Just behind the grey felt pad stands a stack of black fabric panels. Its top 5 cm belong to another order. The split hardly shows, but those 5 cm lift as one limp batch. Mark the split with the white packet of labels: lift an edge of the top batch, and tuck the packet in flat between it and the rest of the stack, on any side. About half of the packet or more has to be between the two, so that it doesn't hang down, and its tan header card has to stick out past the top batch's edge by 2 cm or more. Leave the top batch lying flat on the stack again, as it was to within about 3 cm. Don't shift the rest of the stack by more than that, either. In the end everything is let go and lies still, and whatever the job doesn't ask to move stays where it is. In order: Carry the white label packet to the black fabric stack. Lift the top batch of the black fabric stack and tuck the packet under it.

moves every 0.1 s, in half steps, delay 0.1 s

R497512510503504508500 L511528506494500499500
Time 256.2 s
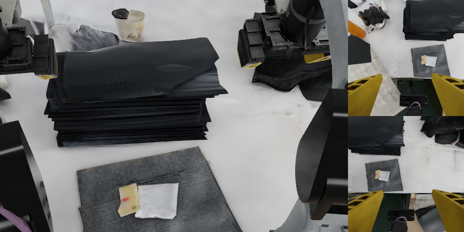C540 R541590391494590543598498518094 L435589379491587548599501516094

R495524520504510519500 L525554511488502496500
R492534527506514527500 L534576517486502496500
R489530535510518532500 L535574523488500496500
R485524538514518534500 L531570526490498497500
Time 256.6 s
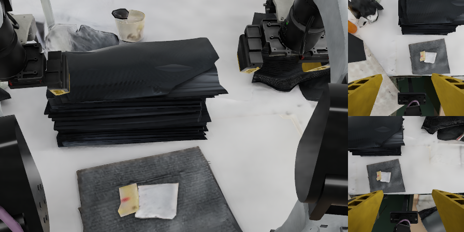C540 R541596393490590542599505513094 L439599380495591540599500513094

R483518540516518534500 L529568528492496497500
R485518540516518534500 L530574530490496497500
R484518542517518537500 L530578530488498496500
R484518542517518537500 L532578531488498496500
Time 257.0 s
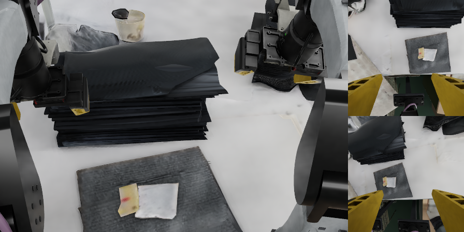C540 R540602398481587546598519504094 L445612382498595533599498512094

R484518542517516537500 L530578530490498497477
R484516544518516535500 L533578529490498497477
R486514545518516535500 L533578529490498497487
R486512545518518535500 L533580529488498496479
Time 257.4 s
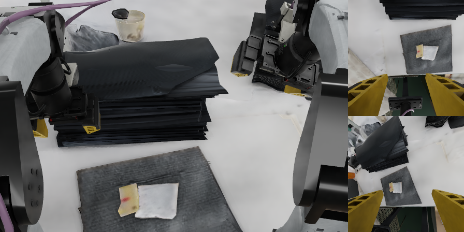C540 R539608403473582551594534496094 L451625385500597524599497511072

R486512545518518535500 L533582527488498496479
R486512545517518537500 L533582525488498496489
R488512545517518537500 L533582523489498494488
R490512545517518537500 L533582523489498494488
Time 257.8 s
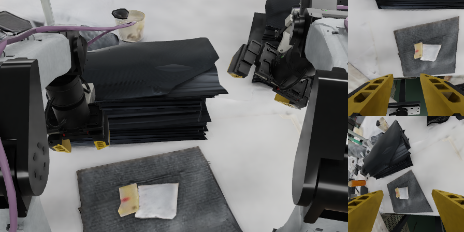C540 R537614408466575557587548489094 L456638388502599516599496510049

R490512547518518535500 L533584523489498494493
R490514547518516535500 L536586521489498494500
R489518549518516535500 L536586519489500494500
R491520549516516534500 L536586517489500492500
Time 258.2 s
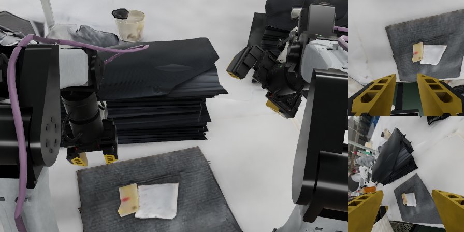C540 R536619413460565564575563483094 L461654391503600508599496510040

R491518549516518534500 L536588515489500492500
R491514551518518535500 L537588513489500492500
R491512549518518535500 L537590511489500492500
R488518557519518539500 L527560508493498495500
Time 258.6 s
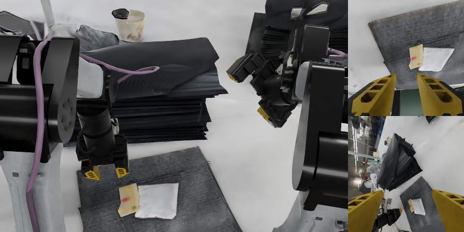C540 R535626419458557571562575477094 L465668393505600502599494510040

R488522563520522543500 L518532502497498496500
R483528568522522547500 L510508501
R481522570524524548500 L508504497
R482510572526524546500 L507504493
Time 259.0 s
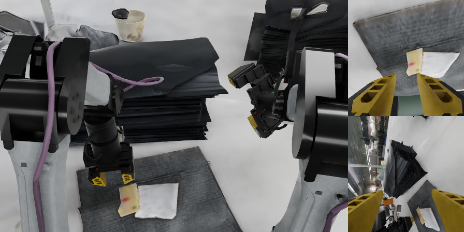C540 R534636426456547577542586472094 L466671395506600502599494510040

R485496569529522540500 L507504491
R490486561528520534500 L505504491
R496476542523516521500 L503504490
R497478534522514517500 L503504490
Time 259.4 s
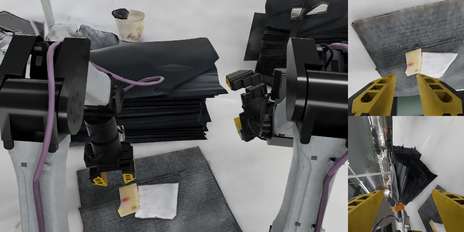C540 R532641433456535583525593474094 L467671395507600502599493511040

R498482530518512515500 L501502492
R495498526514510514500 L501502496
R495504522510510513500
R495498522511508511500
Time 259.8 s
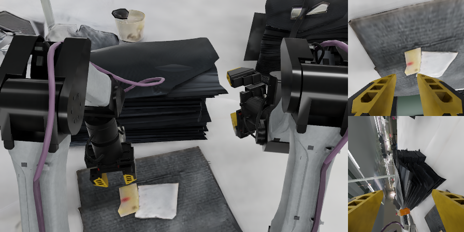C540 R532641437458527587516596477094 L467672394508600502599492511040

R497496522511508511500
R497496522511508511500
R497494522511508510500
R497486520511506506500
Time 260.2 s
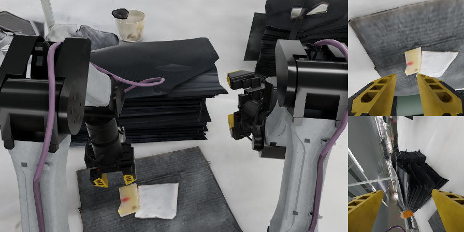C540 R532644439460525588509597477094 L467672394508600501599492511040

R498480516512504504500
R500478514510502501500
R498482514510502499500
R498486512508500499500
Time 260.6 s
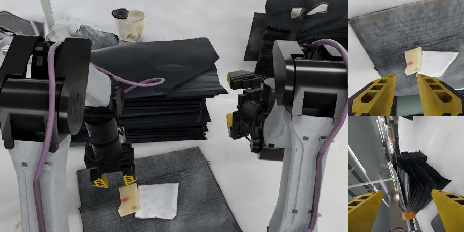C540 R532643440461523589508597479094 L467672394508600501599492511040

R499490510506500499500
R499496504
hold
hold
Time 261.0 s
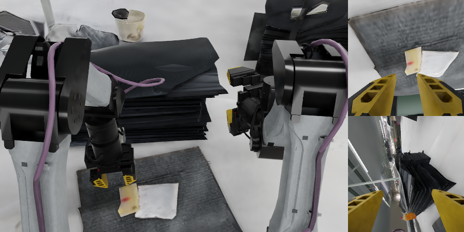C540 R532641441461520590508598482094 L467672394508600501599492511040

hold
L502520502
L502536502500502502500
L504548503
L504546503502504500500
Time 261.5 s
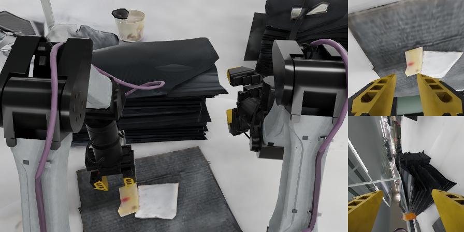C540 R531641441461520590508598482094 L467676393507600498599493511040

L504536503
L503528504506504501500
L503524506506504501500
L501520504
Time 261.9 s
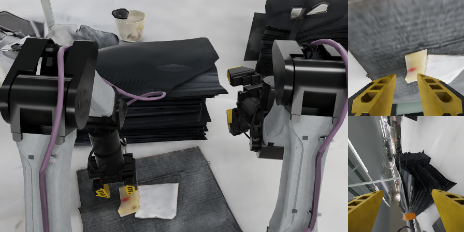C540 R531641441461520590508598482094 L468680393507600499599493510040

L502520502
L500520500
L500524498
L500520498
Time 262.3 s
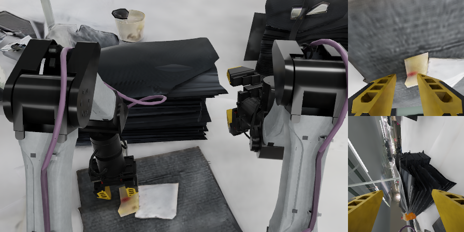C540 R531641441461520590508598482094 L468683394507600499599493510040

L500514498
L500506500
L500504500502502500460
L500504498502502500460
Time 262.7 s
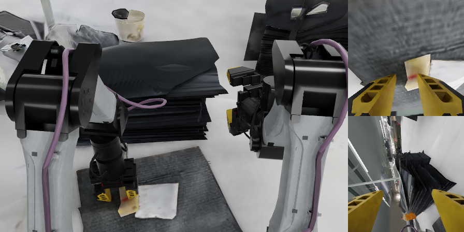C540 R531641441461520590508598482094 L468684394507600500599493510018

L500504498500502500482
L500502498500502502492
L500502498500502502492
L500502498500502500492
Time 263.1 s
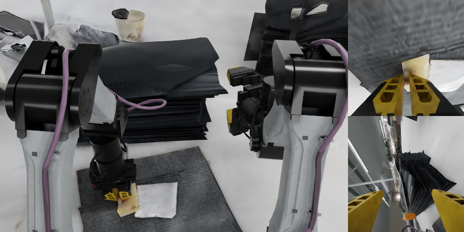C540 R531641441461520590508598482094 L468685394507600500599493509008

hold
hold
hold
hold
